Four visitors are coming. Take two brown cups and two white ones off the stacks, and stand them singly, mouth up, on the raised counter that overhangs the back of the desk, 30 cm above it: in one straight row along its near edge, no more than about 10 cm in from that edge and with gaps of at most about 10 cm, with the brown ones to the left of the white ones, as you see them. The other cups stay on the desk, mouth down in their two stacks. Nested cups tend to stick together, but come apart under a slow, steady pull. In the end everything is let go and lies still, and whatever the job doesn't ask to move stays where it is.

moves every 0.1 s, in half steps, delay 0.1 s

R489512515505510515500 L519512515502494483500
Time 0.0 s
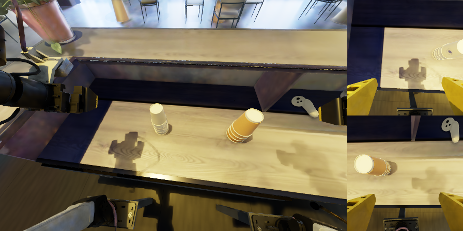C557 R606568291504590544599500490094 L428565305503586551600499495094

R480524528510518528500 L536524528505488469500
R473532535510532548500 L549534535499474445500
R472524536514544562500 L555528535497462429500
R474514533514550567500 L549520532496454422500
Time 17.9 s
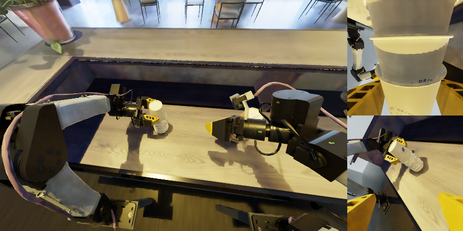C557 R527588298417541538556563554093 L482603321599516500500502600065

R450494557607498482500 L500482494498500493500
R445496556604500485500 L500482494497500494500
R441498554603502489500 L500480492497502494500
R427518555590500494500 L500480492497502494500
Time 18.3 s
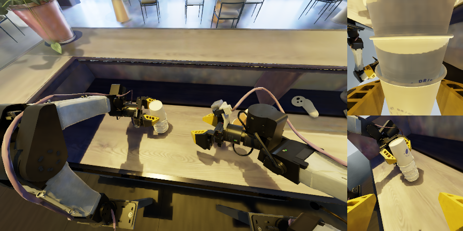C557 R517597301417534545555529578093 L482603322599516500499502600065

R413532556578500499500 L500480492500502494500
R419534555555500505500 L500480494500502494500
R428524554539500514500 L500480494500500494500
R448496553529504516500 L500480494500500494500
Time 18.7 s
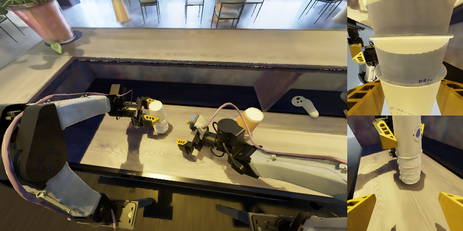C557 R503616304416531544549507587093 L482603321599516500500502600065

R459488547519506515500 L500480494500500494500
R477474533516506512500 L500480492498502493500
R488468527515508511500 L500480492497502494500
R495464523513508509500 L500480492497502494500
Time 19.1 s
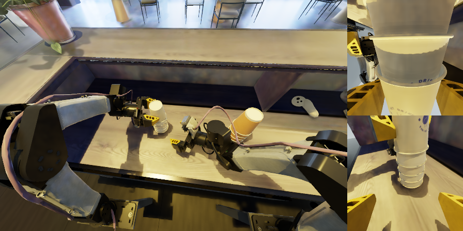C557 R498621308414527544547505588093 L482603322599516500500502600065

R497464524513508509500 L500480494498502493500
R497468521512508508500 L500480494500500494500
R498468523512508508500 L500480494500500494500
R498468523512508508500 L500480494498500493500
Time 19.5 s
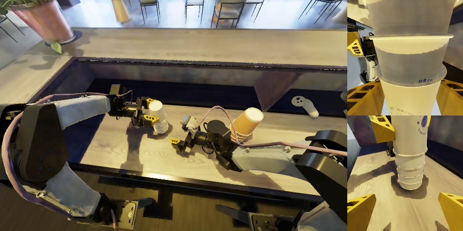C557 R497620308414526544547504588093 L482603321599516500500502600065

R498470523512508508500 L500480492498502493500
R498470523512508508500 L500480492497502494500
R498470523510508507500 L500480492497502494500
R498472523510510507500 L500480494500502494500
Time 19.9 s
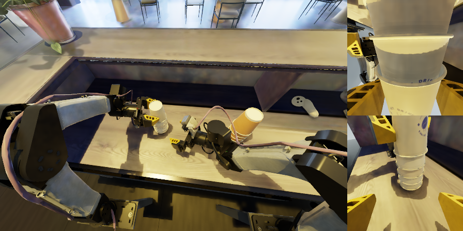C557 R497620308414526544547504588093 L482603321599516500500502600065

R498472523510508507500 L500480494500500494500
R498472523510508507500 L500480494500500494500
R498472523510508507500 L500482494498500493500
R498472523510510507500 L500480492498502493500
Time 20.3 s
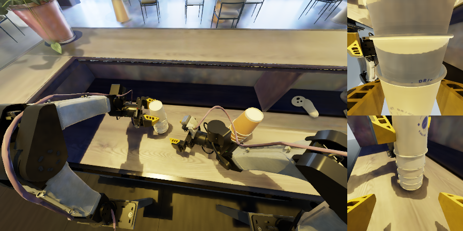C557 R497620308414526544547504588093 L482603322599516500500502600065

R498472523510508507500 L500480492497502494500
R498472523510508507500 L500480492497502494500
R497472521510508507500 L500480494500502494500
R498472523510508507500 L500480494500502494500
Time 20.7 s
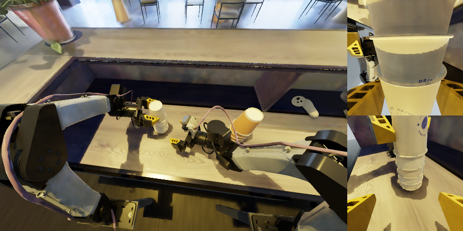C557 R497620308414526544547504588093 L482603321599516500500502600065

R498472523510508507500 L500480494500500494500
R498472523510510507500 L500480494500500494500
R498472523510508507500 L500482494498500493500
R498472523510508507500 L500480494498502493500
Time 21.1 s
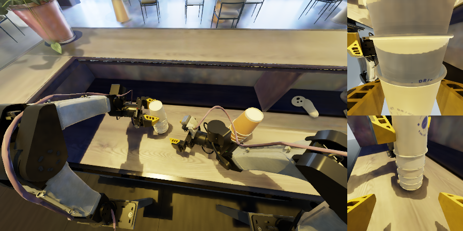C557 R497620308414526544547504588093 L482603321599516500500502600065

R497472521510508507500 L500480492497502494500
R498472523510510507500 L500480492497502494500
R498472523510510507500 L500480494498500493500
R498472523510508507500 L500480494500500494500
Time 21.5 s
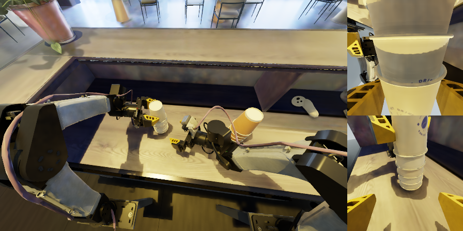C557 R497620308414526544547504588093 L482603321599516500500502600065

R498472523510508507500 L500482494500500494500
R497472521510508507500 L500480492498502493500
R498472523510508507500 L500480492497502494500
R498472523510508507500 L500480492497502494500
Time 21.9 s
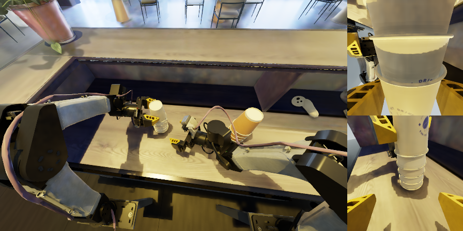C557 R497620308414526544547504588093 L482603322599516500499502600065

R498472523510508507500 L500480492500502494500
R498472523510510507500 L500480494500502494500
R498472523510510507500 L500480494500500494500
R498474520509508505500 L501480496500500494500
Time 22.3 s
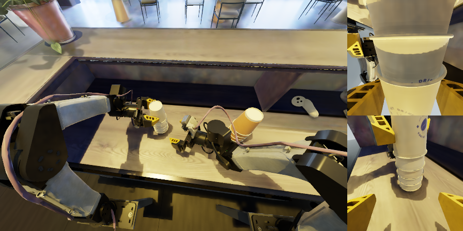C557 R497619309414525545547503588093 L482603321599516500500502600065

R498478517509506505500 L500480494500500494500
R499480516506506505500 L500480492498502493500
R499480516506506505500 L500480492497502494500
R499482516506506505500 L500480492497502494500
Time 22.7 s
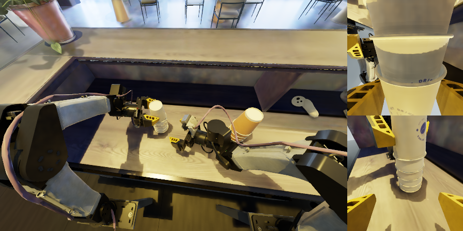C557 R497618309414525545548503588093 L482603322599516500499502600065

R499482516507506504500 L500478494500502494500
R499482516507506504500 L500478494500500494500
R499482516507506504500 L500480494500500494500
R499482516506506505500 L500480494500500494500
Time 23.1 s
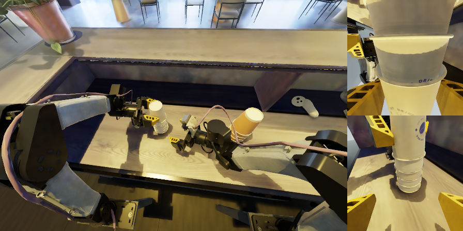C557 R497618309414525545548503588093 L482603321599516500500502600065

R499482516506506505500 L500480492498502493500
R499482516506506505500 L500480492497502494500
R499482516507506504500 L500480492497502494500
R499482516507506504500 L500480494500502494500
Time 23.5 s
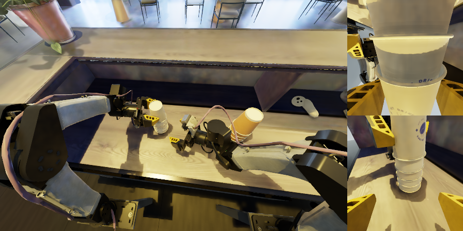C557 R497618309414524546548503588093 L482603321599516500500502600065

R499484513507506504500 L500480494500500494500
R500486511504504504500 L500480494500500494500
R500488508504504504500 L500480494500500494500
R500490508503504503500 L500480492498502493500
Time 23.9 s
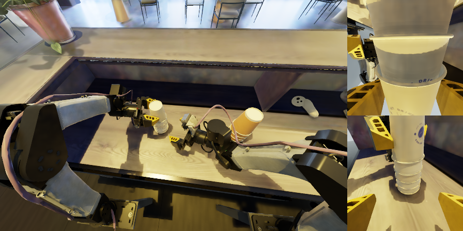C557 R497617310415523547548502588093 L482603322599516500500502600065

R500490508 L500480492497502494500
R500490508 L500480492497502494500
R500490508 L500480494500502494500
R500490508 L500480494500500494500
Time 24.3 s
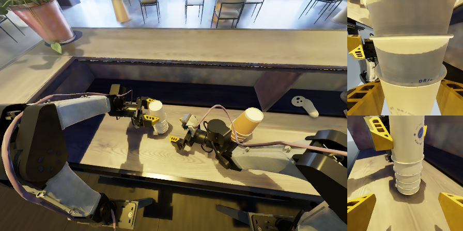C557 R497617310415523547548502588093 L482603321599516500500502600065

R500490508 L500480494500500494500
R500490508 L500482494500500494500
R500492508 L500480492498502493500
R500492506 L500480492497502494500
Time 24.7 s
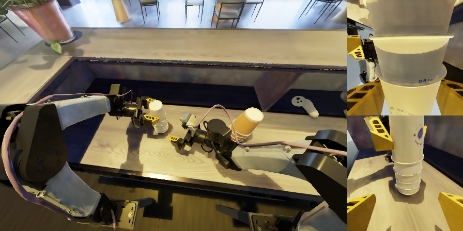C557 R497617310415523547549502587093 L482603322599516500499502600065

R500494503 L500480492497502494500
R500496503 L500480494498502493500
R500496503 L500480494500500494500
R500496503 L500480494
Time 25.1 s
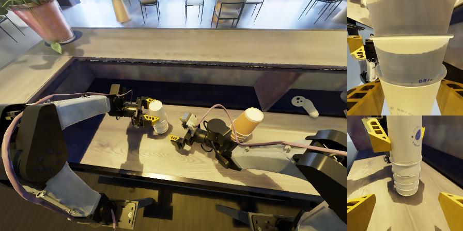C557 R497617311415522548549501587093 L482603321599516500500502600065

R478498512503500506500 L500482494500500494500
R460500523506500508500 L500480492498502493500
R442502530508500512500 L500480492497502494500
R440504529508500512500 L500480492497502494500
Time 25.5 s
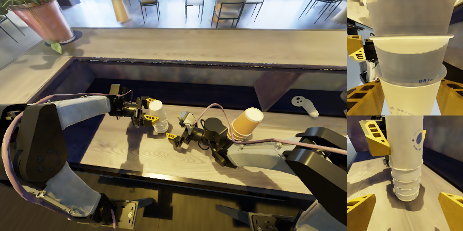C557 R493617313415519548549501587093 L482603322599516500499502600065

R442500530508500515500 L500480494500502494500
R442498533508502515500 L500480494500502494500
R450496530506502514500 L500480494500500494500
R458498524505502513500 L500480494500500494500
